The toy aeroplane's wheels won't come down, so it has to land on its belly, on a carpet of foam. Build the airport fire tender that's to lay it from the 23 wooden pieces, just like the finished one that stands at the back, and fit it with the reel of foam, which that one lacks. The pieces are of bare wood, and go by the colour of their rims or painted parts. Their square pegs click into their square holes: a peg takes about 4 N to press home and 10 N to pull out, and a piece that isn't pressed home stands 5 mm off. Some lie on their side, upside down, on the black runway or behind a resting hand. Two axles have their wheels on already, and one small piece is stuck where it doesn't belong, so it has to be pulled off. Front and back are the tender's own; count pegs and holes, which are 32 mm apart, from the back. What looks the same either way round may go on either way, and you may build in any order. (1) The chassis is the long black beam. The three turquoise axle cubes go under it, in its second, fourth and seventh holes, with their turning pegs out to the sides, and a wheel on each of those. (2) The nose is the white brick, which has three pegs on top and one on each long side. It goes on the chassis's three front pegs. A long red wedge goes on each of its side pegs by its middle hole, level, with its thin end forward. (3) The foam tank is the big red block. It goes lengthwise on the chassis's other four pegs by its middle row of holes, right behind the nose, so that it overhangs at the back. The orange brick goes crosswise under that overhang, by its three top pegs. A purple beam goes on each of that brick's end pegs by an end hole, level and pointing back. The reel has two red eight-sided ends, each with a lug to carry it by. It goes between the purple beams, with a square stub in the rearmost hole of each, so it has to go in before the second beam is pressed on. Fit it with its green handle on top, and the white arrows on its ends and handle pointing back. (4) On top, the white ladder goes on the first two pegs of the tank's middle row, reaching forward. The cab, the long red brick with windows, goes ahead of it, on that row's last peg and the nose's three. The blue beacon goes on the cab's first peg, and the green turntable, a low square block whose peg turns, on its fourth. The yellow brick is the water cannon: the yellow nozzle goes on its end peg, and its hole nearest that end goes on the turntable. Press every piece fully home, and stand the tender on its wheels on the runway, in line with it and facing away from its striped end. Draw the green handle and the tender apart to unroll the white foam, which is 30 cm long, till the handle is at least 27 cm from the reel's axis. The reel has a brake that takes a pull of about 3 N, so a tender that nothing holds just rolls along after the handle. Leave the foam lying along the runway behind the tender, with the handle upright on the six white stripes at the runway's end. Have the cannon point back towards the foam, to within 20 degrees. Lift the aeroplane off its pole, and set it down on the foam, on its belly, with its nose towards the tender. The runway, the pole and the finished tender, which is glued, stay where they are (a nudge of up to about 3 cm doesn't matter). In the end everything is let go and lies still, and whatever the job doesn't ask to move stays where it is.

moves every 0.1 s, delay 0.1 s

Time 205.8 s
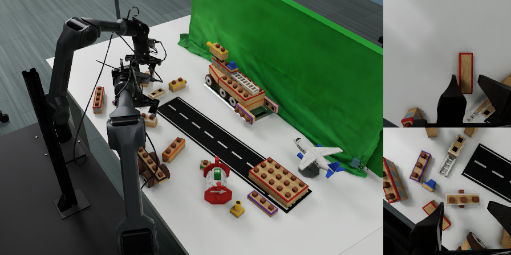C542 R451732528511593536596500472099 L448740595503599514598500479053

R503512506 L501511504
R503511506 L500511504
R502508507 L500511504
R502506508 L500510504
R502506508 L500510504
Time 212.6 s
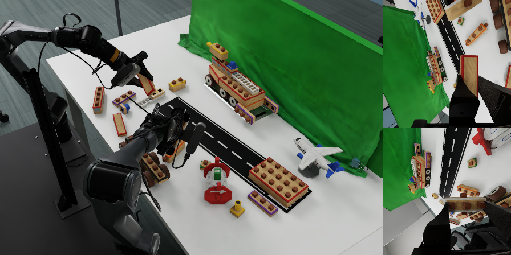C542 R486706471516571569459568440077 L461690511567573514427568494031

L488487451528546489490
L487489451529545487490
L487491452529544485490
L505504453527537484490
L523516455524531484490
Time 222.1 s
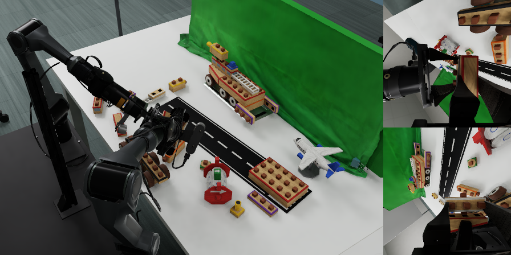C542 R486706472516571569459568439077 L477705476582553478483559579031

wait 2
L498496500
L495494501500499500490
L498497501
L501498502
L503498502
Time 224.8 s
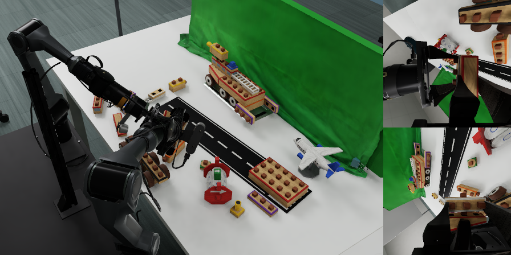C542 R486706472516571569459568439077 L478705477582553479482560578031

hold
hold
L501501500
L502501500
L503501499
L503500499
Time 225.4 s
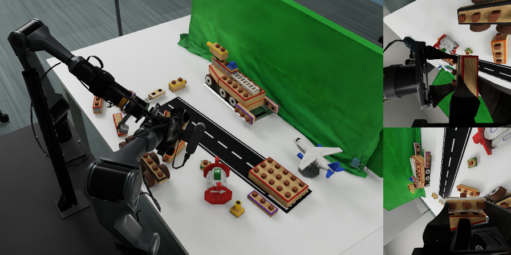C542 R486706472516571569459568439077 L478706477582553479481559578031

L503500499
L503500500
R498499501 L502501500
hold
hold
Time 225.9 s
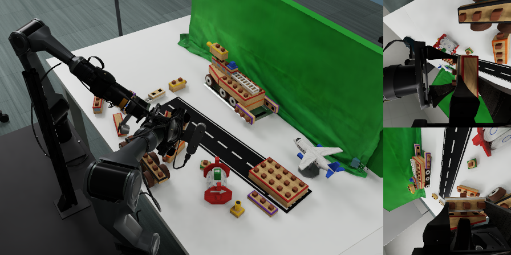C542 R487706471516571569459568439077 L479706477582553479481559579031

hold
hold
hold
hold
hold
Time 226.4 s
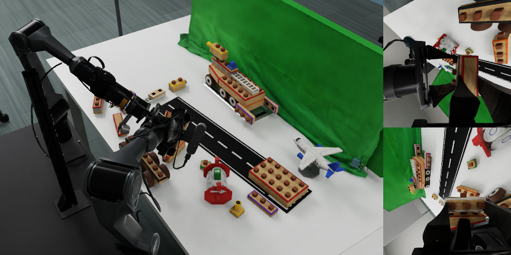C542 R487706471516571569459568439077 L479706476582553479482559578031

hold
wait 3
L496497500
L492495501
L491495501
L490494501
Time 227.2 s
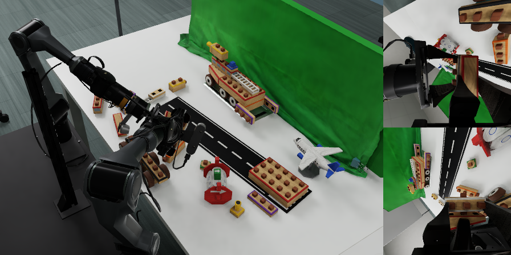C542 R486706471516571568460568439077 L479706476582553479482559578031

L489494501
R503500500 L489495501
R504500499 L493498500
R504500499 L497501499
R503500500 L498502499
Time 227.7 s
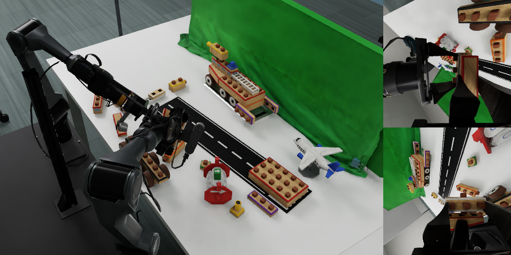C542 R485706472515571569459568439077 L478704477582553480481559578031

R503500500 L499502498
R502500500 L498502497
L497501497
L497500497
L497500497
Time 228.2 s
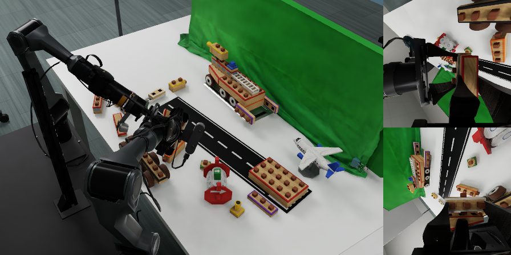C542 R486706472515571569459568439077 L478705478582553480481559578031

L497500497
L497500498
L497500499
L498500498
L498499498
L499499499
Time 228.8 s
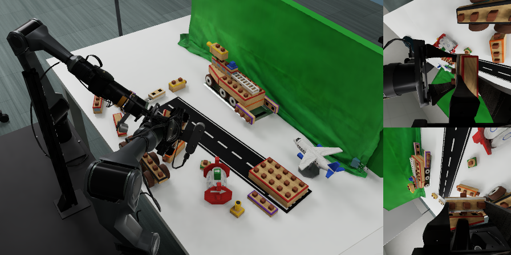C542 R486706472516571569459568439077 L478705478582554480480559578031

L499499499
L499499499
L499498499
hold
hold
hold
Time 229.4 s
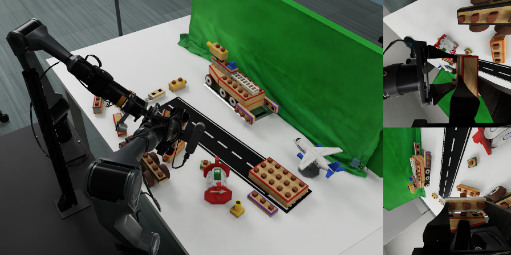C542 R486706472516571569459568439077 L477705477582553479481559578031

hold
L498499500500501500490
L495498500
L498501500
L502503500
L504504500
L504505500
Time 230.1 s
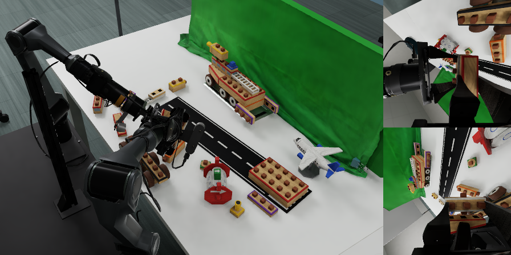C542 R486706472516571569459568439077 L476704477582553478483559579031

L504505501
L503505501
L503505501
L503505501
L503505501
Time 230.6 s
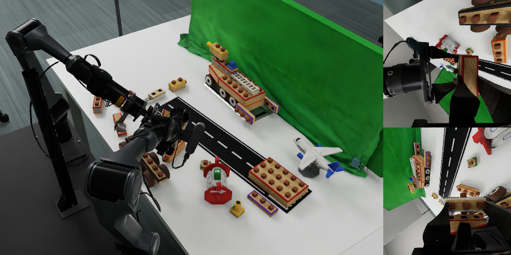C542 R486706472516571569459568439077 L477704476582552478483560579031

L502503502
L502501501
hold
hold
hold
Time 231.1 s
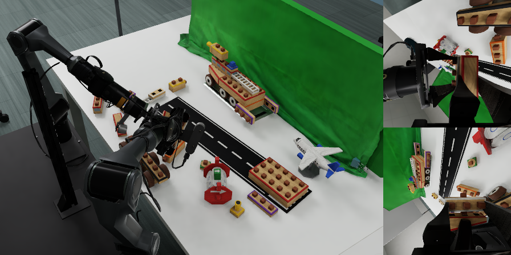C542 R486706472516571569459568439077 L477706477582553478482559579031

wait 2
L498496500
L495493501499500498490
L498495501
L500498501
L501501500
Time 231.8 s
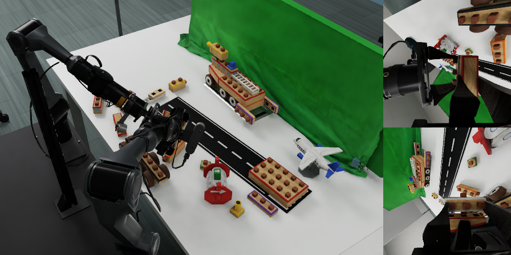C542 R486706472516571569459568439077 L477705477582552478483560578031

L501502500
L500503500
L500503501
L499503501
L499503501
